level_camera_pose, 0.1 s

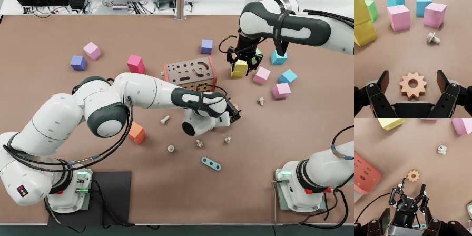R 271 787 505, 1 94 -35, 87 -18 -45, 60. L 293 992 436, 71 48 52, 59 0 -81, 80. Camera 1040, 0 94 35, 100 0 0
R568697376501594465587482455060 L573748359571548552559500419080

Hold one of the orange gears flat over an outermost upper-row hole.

L574753360571547552559500419080
